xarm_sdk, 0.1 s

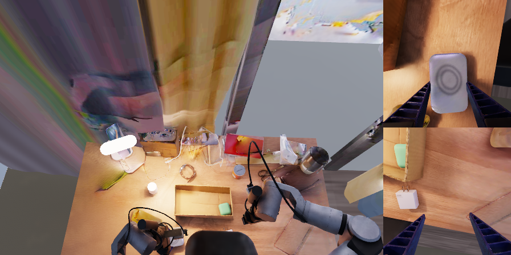R 268 -229 130, 0 0 -100, 30 -95 0, 77. L 192 127 22, 8 -40 -91, -98 -20 0, 61. Camera 72 35 1328, 46 1 -89, 3 -100 0
right.set_servo_cartesian([268.1, -229.2, 129.8, 179.9, 0.1, 17.4])
right.set_gripper_position(631)
left.set_servo_cartesian([191.5, 126.9, 22.5, -179.8, -24.1, -78.6])
left.set_gripper_position(500)

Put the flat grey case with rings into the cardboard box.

right.set_servo_cartesian([268.2, -229.2, 129.8, 179.9, 0.1, 17.4])
right.set_gripper_position(643)
left.set_servo_cartesian([191.1, 127.3, 49.0, -179.8, -24.1, -78.7])
left.set_gripper_position(160)
